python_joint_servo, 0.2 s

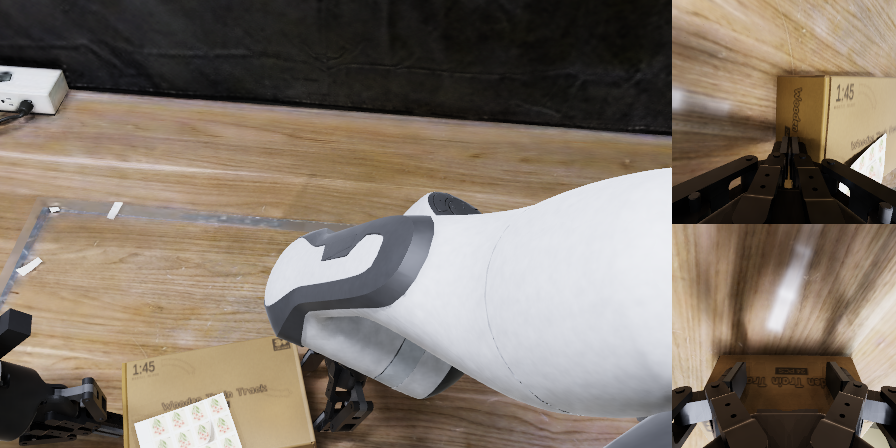R joints 17 28 9 -123 40 148 18, 484 49 43, -12 39 -91, -95 -31 0, 70. L joints 9 14 9 -146 -69 135 17, 417 280 51, 19 -61 -77, 23 -74 64, 2. Camera 126 -1 804, 63 5 -77, 10 -100 1
right.servo_j([0.297, 0.487, 0.162, -2.155, 0.691, 2.583, 0.309])
right.gripper.move(0.070)
left.servo_j([0.154, 0.250, 0.160, -2.550, -1.203, 2.349, 0.293])
left.gripper.move(0.002)

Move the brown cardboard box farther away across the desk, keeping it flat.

right.servo_j([0.303, 0.458, 0.165, -2.159, 0.683, 2.558, 0.332])
left.servo_j([0.142, 0.211, 0.153, -2.561, -1.183, 2.342, 0.248])
left.gripper.move(0.000)
